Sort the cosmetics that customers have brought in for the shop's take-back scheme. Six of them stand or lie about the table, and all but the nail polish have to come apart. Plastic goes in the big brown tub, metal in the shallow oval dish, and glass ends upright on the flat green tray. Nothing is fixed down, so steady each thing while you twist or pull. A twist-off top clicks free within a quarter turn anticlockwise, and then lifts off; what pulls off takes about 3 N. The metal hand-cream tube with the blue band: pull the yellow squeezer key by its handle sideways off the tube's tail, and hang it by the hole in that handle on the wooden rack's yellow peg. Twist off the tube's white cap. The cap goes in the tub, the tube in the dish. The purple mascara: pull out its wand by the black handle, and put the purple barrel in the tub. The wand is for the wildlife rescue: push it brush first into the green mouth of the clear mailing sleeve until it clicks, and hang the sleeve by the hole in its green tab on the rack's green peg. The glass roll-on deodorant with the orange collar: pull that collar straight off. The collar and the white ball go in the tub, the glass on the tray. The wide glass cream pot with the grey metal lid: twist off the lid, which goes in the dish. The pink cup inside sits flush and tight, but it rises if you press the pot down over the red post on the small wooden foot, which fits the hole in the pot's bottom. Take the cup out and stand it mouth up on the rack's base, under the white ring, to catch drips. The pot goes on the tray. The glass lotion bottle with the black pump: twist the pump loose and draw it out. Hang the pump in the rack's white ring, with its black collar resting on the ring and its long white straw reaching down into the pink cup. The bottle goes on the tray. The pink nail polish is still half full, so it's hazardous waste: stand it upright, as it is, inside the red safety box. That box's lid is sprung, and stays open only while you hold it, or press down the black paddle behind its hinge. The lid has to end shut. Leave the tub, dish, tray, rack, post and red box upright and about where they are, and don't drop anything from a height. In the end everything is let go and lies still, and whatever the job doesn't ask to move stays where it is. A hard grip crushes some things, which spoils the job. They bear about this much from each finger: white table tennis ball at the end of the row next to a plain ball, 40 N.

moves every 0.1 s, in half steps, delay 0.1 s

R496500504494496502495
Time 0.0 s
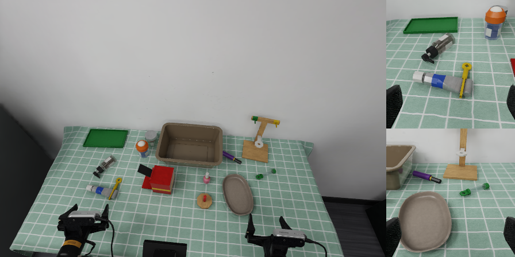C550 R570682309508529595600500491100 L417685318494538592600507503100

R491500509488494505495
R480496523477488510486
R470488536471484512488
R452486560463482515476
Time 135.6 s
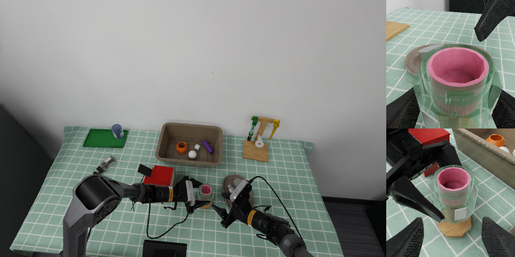C550 R531687326435551556566502575057 L522698336594531515516500401063

R500494502
R500496502
hold
hold
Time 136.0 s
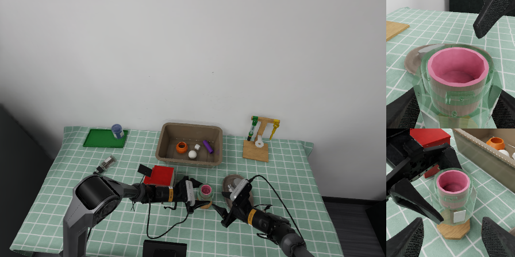C550 R531686326435551556566501575057 L522698336594531515516500401063

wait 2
L500502502
L498502504
L498506502
L498512502
L498514500
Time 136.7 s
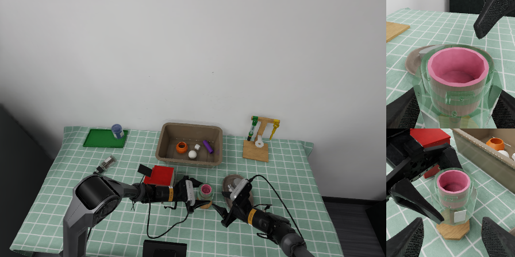C550 R531686326435551556566501575057 L522697336594531515515500401063

L498516500
L498516500
L498516502
L498520502
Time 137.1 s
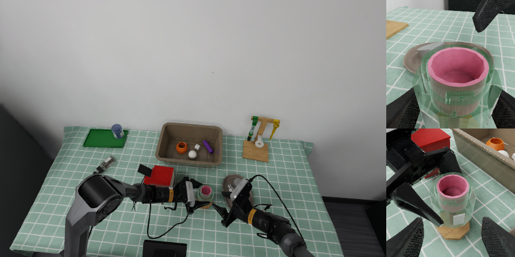C550 R531686326435551556566501575057 L522699336594531514515500401063

L498522502
L498528502
L498532502
L500534502
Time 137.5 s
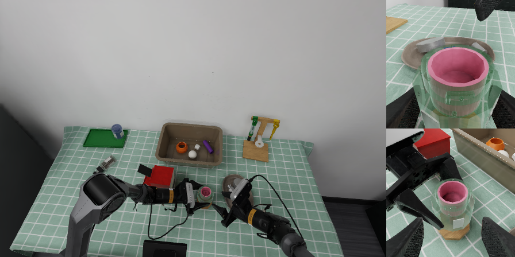C550 R531686326435551556566501575057 L522703336594531514515500401063

L500536502
L500534502
L500532500
L498530500
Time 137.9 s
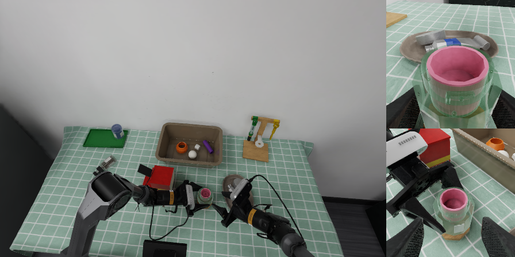C550 R531686326435551556566501575057 L522707336594530514515500401063

L496536498
L494536498496498506490
L492536499497498508490
L490536497497498510490
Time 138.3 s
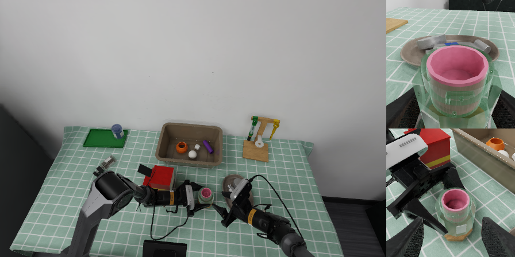C550 R531686326435551556566501575057 L523707336595526515515501401063

L490536497495498510490
L490536497495498510490
L490536499495498510490
L490534497495498510490
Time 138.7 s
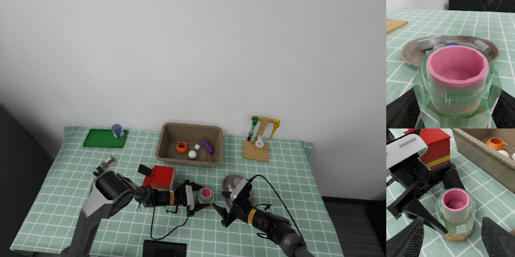C550 R531686326435551556566501575057 L523707336596526515515502401063

L492530497495498510490
L496508496
L498504498
L496504498
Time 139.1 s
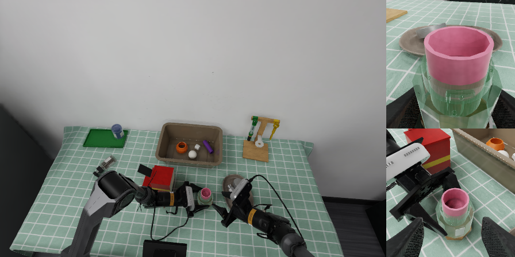C550 R531686326435551556566501575057 L522711336594529515516500401063

L496504498
L498504498
L498502498
L498502498
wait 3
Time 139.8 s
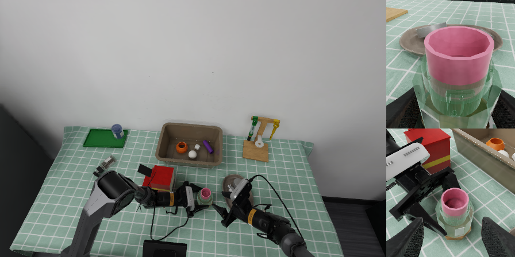C550 R531686326435551556566501575057 L522711336594530515516500401063

R493506509
R483512515 L500500500
R472522528502502500500 L500498500
R469532538
R465538547502504498500 L500496500
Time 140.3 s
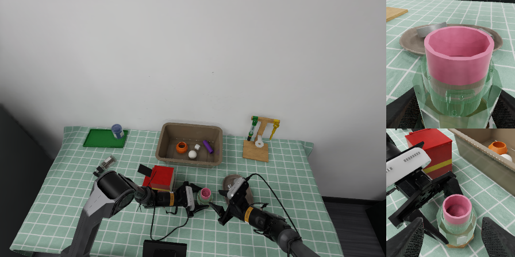C550 R527687328433549556565501576057 L522711336594530515516500401063

R461542549 L500494500
R463540543 L500494500
R468536534 L502494498
R479524520 L502494498
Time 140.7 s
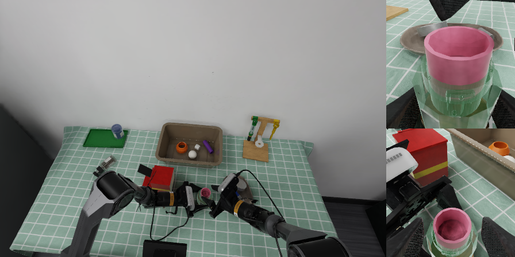C550 R521693336434549558566500575057 L521711336594531516516500401063

R489514509 L502494498
R494508502 L504494498
R498508498 L504494498
R498510498 L502496498
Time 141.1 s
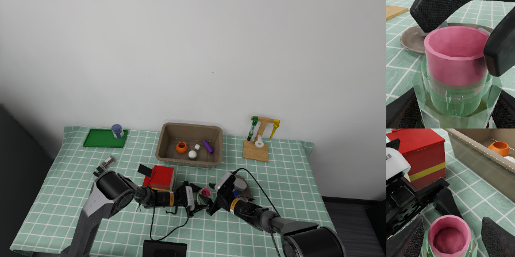C550 R520694338435549558567500575057 L521711336594531516516500401063

R498510498 L502496500
R498508498 L502496500
R498504498 L502496500
L502496500
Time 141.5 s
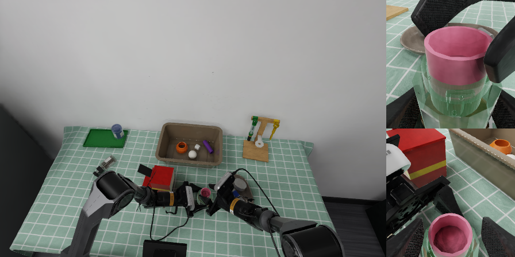C550 R519695338435549558566500575057 L521711336594531516516500401063

L502496500
L502496500
L502496500
L502496500
L502496500
L502496500
L502496500
L502496500
L502496500
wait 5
R500500500500500500460
R500500500500500500460
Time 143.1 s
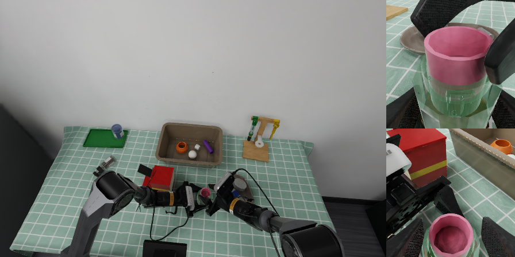C550 R519695338435549558566500575050 L521711336594531515516500401063

R502502500500500500460
R504502502500502500461
R504502502500502500461
R504500502500500500461
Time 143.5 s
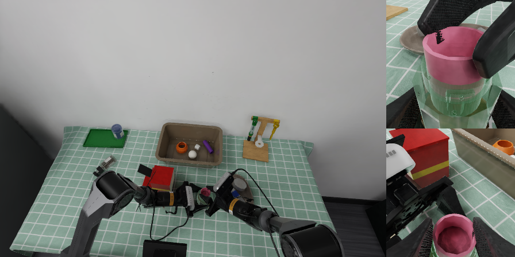C550 R519695337434549557566500576039 L521711336594531515516500401063

R504488502
R504476502
R502460502
R502448502
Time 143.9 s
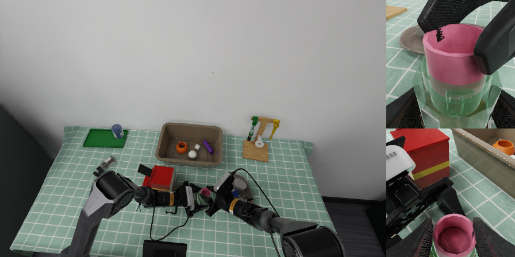C550 R519694337434550557565500576039 L521711336594531515516500401063

R513448513502508500490
R524452522504514500490
R551472546504528500490
R573490563504540500490
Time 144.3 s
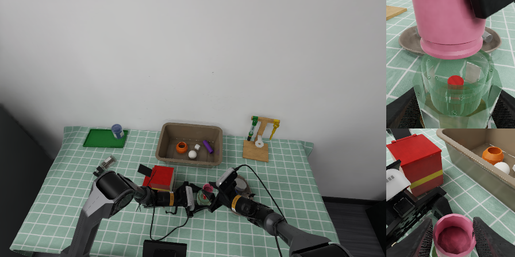C550 R521688338437550559568501573039 L521711336594531515516500401063

R602506585504554500490 L500490502
R619518600504564498490 L500478502
R634524603504568498490 L500464502
R638524603504568498490 L500454500
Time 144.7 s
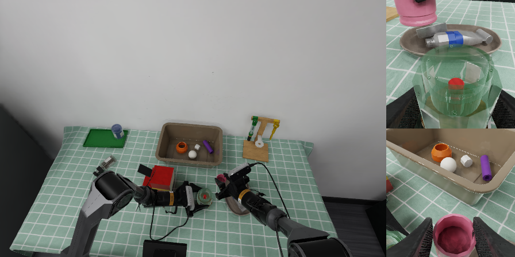C550 R538690352459550576588500548039 L521709336594531515516500401063

R641524596502564500490 L500442498
R643520594502562500490 L500434498
R643520590504558502490 L491424511498498498490
R640522586504556502490 L482416525498494498490
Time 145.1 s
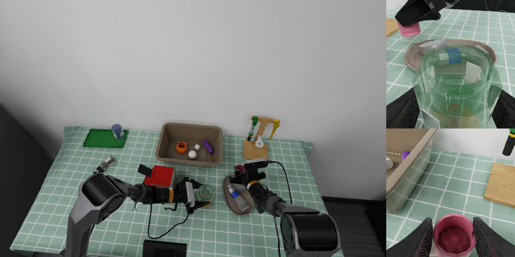C550 R561697367490552585599499512039 L522700336594530515516501401063

R622520584504546502490 L456414559496482500490
R602514583506536502490 L436412585494470504490
R564504578506520500490 L410430611491456509490
R535502572504510500490 L393448626489448513490
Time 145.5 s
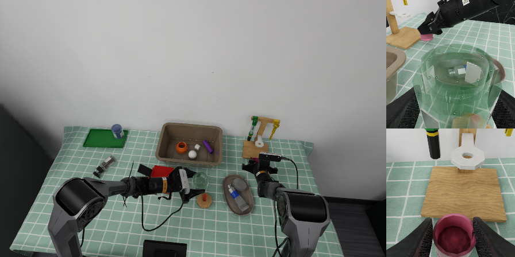C550 R579702378511552585599500488039 L516688343593531521523499403063

R517500567 L377470629489444515490
R511500565 L369480628489444515490
R510498563 L364486622491448511490
R510496561 L360486618493450509490
